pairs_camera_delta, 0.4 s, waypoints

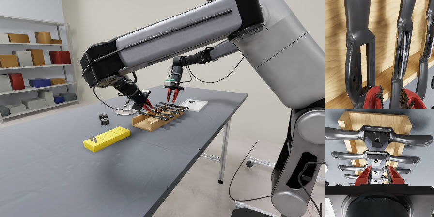R 50 -51 1023, -25 96 -9, 85 17 -49, 30. L -63 -1 880, 47 50 73, 44 -85 30, 12. Camera 353, 0 -95 -30

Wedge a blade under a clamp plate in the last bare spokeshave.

R: position x=+82 y=-30 z=+124 rotation rx=+17.0 ry=-6.9 rz=-11.7 grip=-1 | L: position x=-104 y=+23 z=-108 rotation rx=-18.6 ry=-6.2 rz=+15.0 grip=+7
